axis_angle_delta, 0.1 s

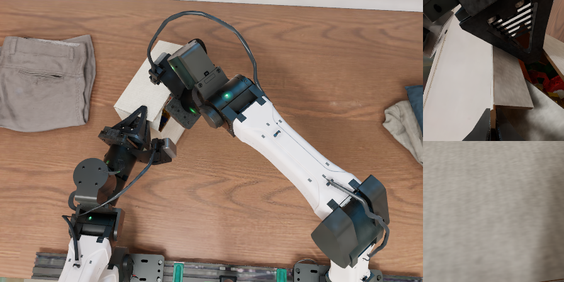R 356 135 211, 32 49 -81, 83 -55 0, 0. L 311 196 237, 96 -28 -8, -17 -35 -92, 3. Camera 48 39 921, 29 2 -96, 6 -100 0

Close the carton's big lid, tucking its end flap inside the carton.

right position: 0.1 -0.6 0.4; rotation: 0.10 -0.93 -0.36 0.8
left position: 0.1 0.4 -0.6; rotation: 0.77 -0.37 0.52 4.0; gripper: 0.0
